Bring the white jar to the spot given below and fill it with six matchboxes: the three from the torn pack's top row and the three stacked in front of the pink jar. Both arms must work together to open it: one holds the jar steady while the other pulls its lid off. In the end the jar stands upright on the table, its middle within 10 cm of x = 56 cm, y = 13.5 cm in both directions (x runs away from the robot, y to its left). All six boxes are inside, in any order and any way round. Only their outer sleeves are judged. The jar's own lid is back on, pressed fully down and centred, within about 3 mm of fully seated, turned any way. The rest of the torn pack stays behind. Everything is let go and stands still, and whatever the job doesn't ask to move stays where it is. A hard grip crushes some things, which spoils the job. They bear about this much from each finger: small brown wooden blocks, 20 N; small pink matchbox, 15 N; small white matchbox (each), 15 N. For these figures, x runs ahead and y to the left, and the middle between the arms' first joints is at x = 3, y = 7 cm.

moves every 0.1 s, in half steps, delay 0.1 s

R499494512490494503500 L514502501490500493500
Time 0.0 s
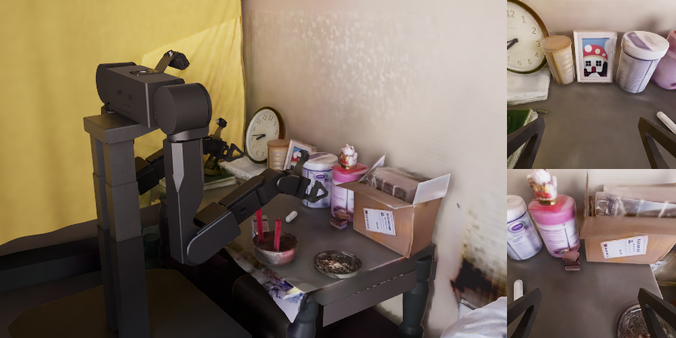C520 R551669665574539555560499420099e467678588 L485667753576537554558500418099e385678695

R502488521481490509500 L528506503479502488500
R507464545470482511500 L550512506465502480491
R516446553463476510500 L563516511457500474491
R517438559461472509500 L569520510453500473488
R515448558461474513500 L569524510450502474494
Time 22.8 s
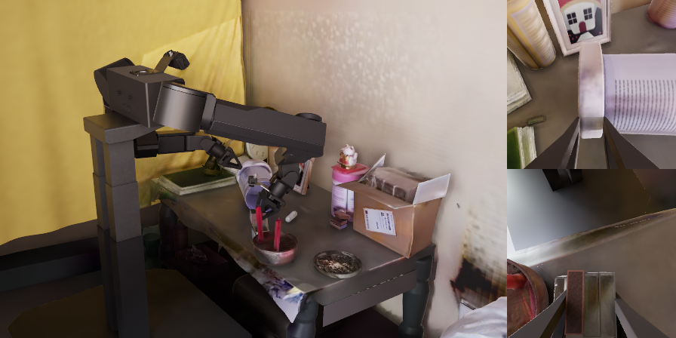C520 R505698678443581487480502598038e539606634 L489690776575564515519500402024e378651748

R504466501
R506482502e505496486
R507494497
R507498497
R506502492
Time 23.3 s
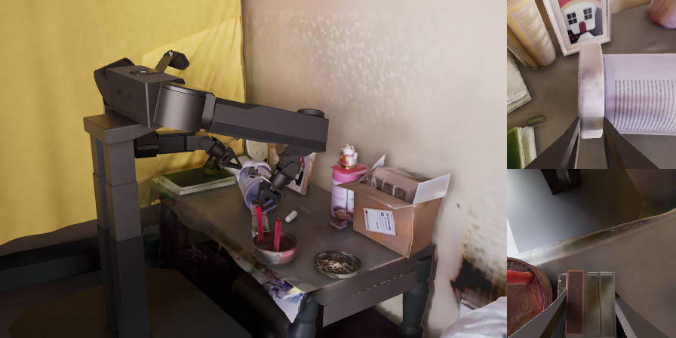C520 R505692680443582488480500598038e541603632 L489690776575564515519500402024e378651748

R506502492
R506502495
hold
hold
hold
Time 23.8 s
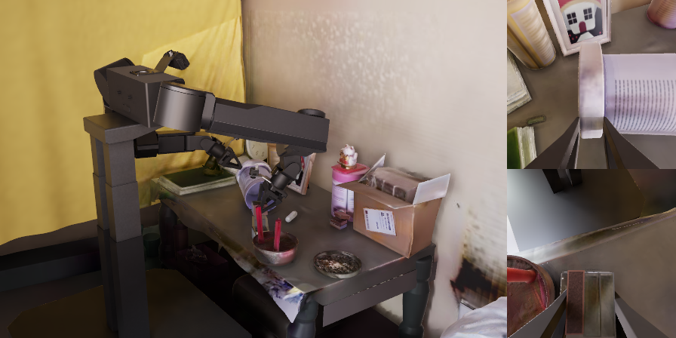C520 R506693679444582488480500598038e541603631 L489690776575564515519500402024e378651748

R496502502502500501500e500502500
R487502508505504506500e500504497
R474502516509508511500e501508496
R461502523513514517500e499514494
R455502534516518519500e499518494
R454498543518522523500e497520493
R454494553520530524500e499520492
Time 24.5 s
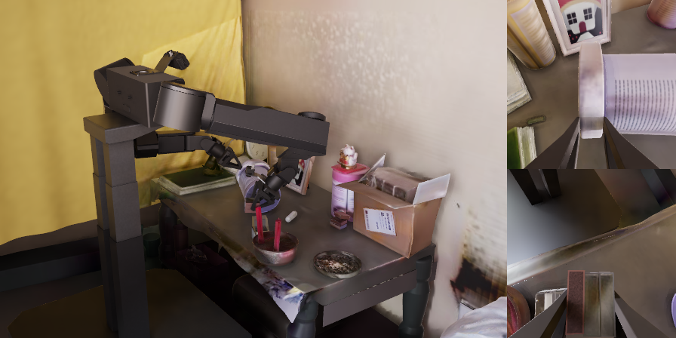C520 R497692687433574507493485599038e541606630 L489690776575564515519500402024e378651748

R464490563521538522500e498522489
R476488567519544521500e499522487
R490486569515552523500e498524486
R504488570511556523500e497524488
R520494564508558520500e497524488
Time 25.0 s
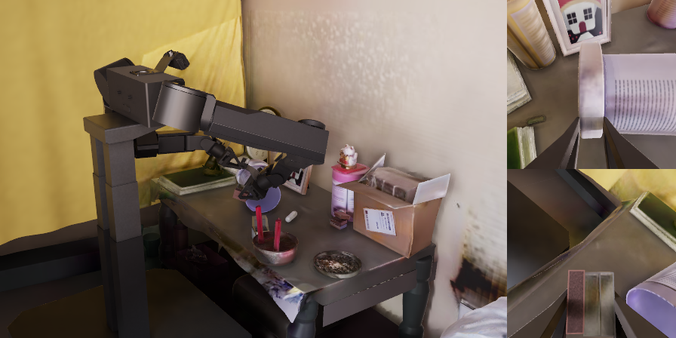C520 R491687706432555548539471587038e540611627 L489690776575564515519500402024e378651748

R538502557502562518500e497524488
R550512546494562518500e497524488
R558522532488560516500e497522488
R562532520484560518500e497522488
R563536509483556517500e497520488
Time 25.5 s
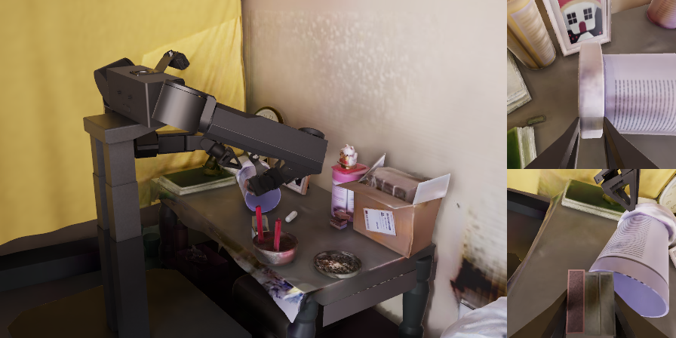C520 R504688719460548578583484553038e540616624 L489690776575564515519500402024e378651748

R558542495481548513500e497518488
R550542489481542513500e497516490
R541536488482534512500e497512493
R529530487487524508500e498508496
R520520490491516506500e498506496
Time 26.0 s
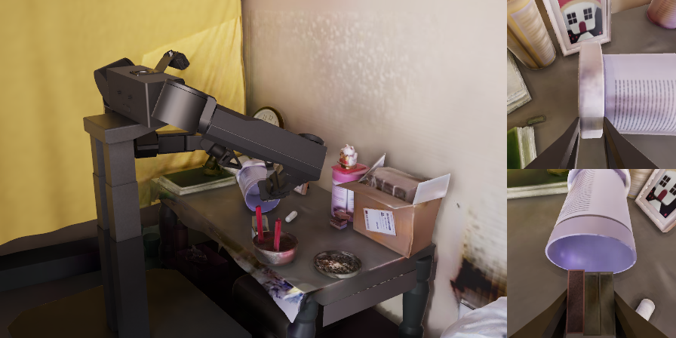C520 R515696719482557580597498523038e539619622 L489690776575564515519500402024e378651748

R510514493495508504500e500504497
R505508496
R505506496
R504506498
R504506498
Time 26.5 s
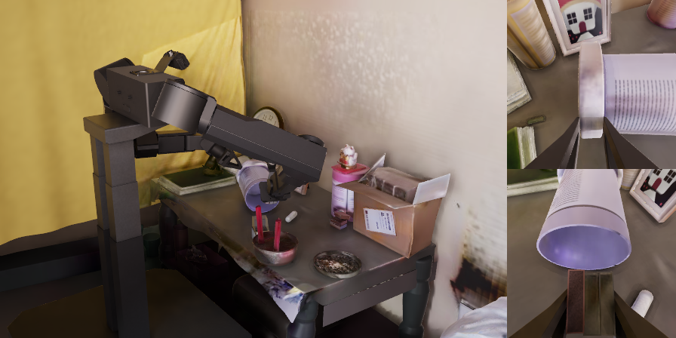C520 R516697718483558580598500521038e539620622 L489690776575564515519500402024e378651748

R504506498
R504506498
R504504498
hold
hold
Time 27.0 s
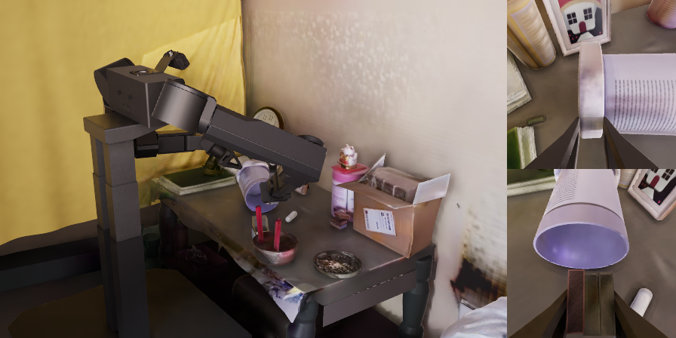C520 R516698718484558580598500520038e538621622 L489690776575564515519500402024e378651748

hold
R494512505503500500500
R489526512507502500500
R479546522509502501500
R465556534512500501500
R470546545508498499500
R480536548
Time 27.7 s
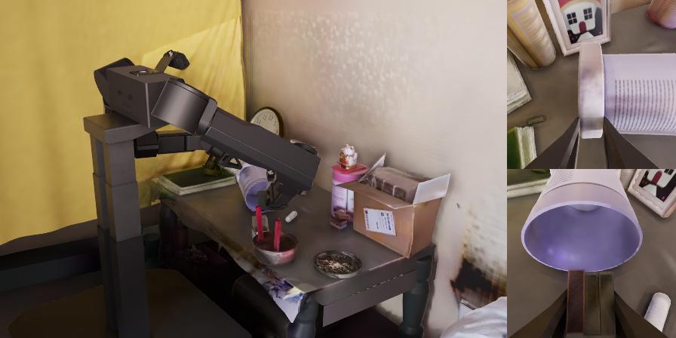C520 R512708722485552584599502517038e534628627 L489690776575564515519500402024e378651748

R494514553
R495506555
R489500553
R487498555
R490496552
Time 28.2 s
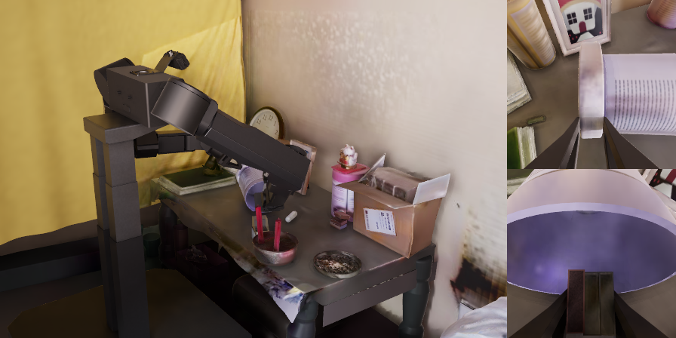C520 R511711733486552584599499517038e528632637 L489690776575564515519500402024e378651748

R489496549
R492496539
R492496531
R494496518
R493496513
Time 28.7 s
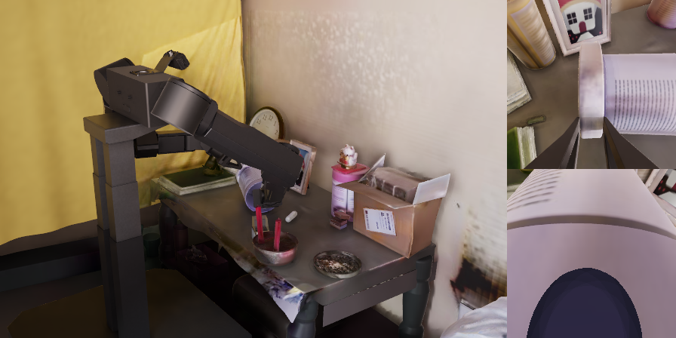C520 R511711740486552584599499517038e525632644 L489690776575564515519500402024e378651748

R491496509502498501514
R491496509502498501512
R491496509500500500507
R489494509
R487494508
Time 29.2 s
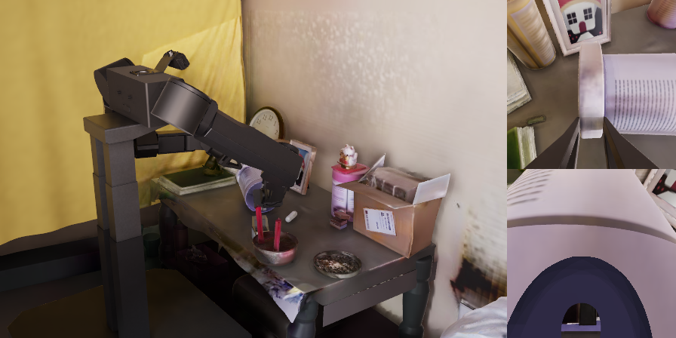C520 R511711740486552584599499517049e524632644 L489690776575564515519500402024e378651748

R489496505
R497494488
R499490470
R511486441
R531484419
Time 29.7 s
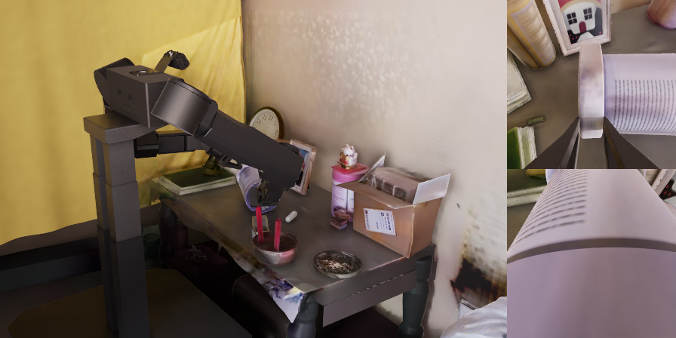C520 R508709737484551585598501518049e527632640 L489690776575564515519500402024e378651748

R546476420498512496500
R545470431498520496500
R549456446498532499511
R562452456497544500511
R571450460497550500518
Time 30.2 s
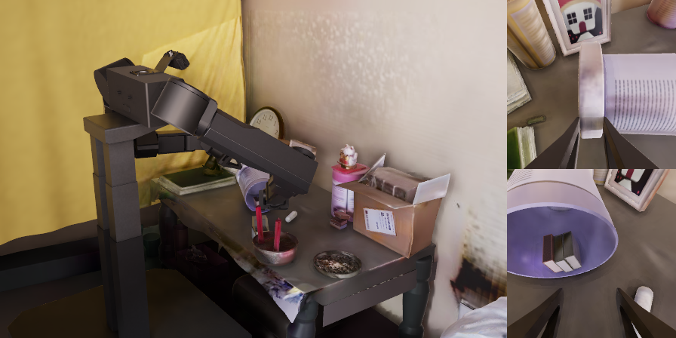C520 R524703721509554584600498491059e534630624 L489690776575564515519500402024e378651748

R570458457497552500513
R568468460496554502507
R571476463494554501500
R576480471496554499500
R579486473496554499500
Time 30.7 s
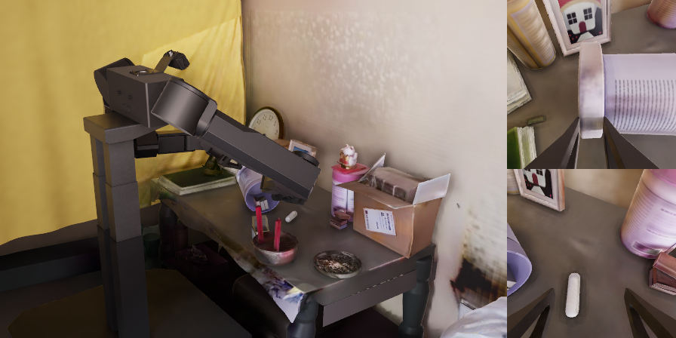C520 R545696710549557565582495443071e535631618 L489690776575564515519500402024e378651748

R575492482496554499500
R580498481494556498500
R584500479494556498500
R586502476494556498500
R567504479494542498500
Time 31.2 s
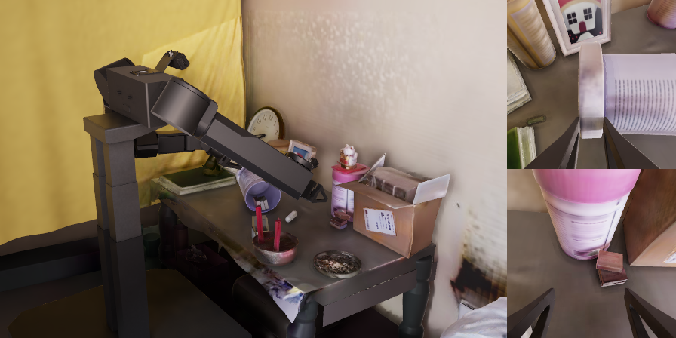C520 R563694706574559534547492412071e532634625 L489690776575564515519500402024e378651748

R547504482496528499500
R527502487498514499500
R519498491498506499500
R508498496
R508498496
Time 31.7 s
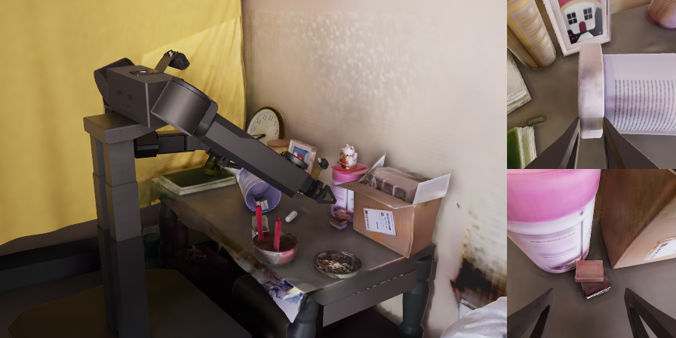C520 R568694704577559524536491407071e530635629 L489690776575564515519500402024e378651748

R508498496
R508498496
R507496497
R506498499
hold
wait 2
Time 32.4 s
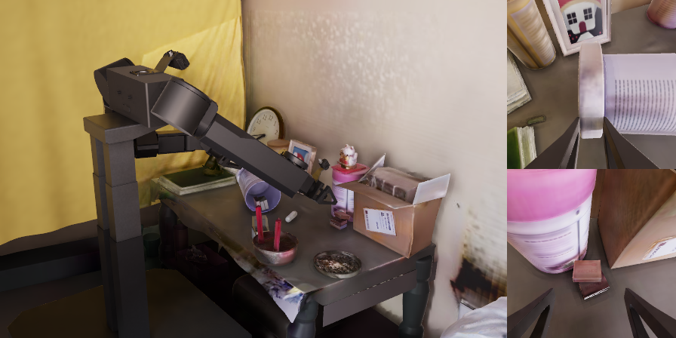C520 R569695704577559523536490407071e529635630 L489690776575564515519500402024e378651748

hold
R509516504
R521534508
R531542505
R530546499498502499500
R526546494
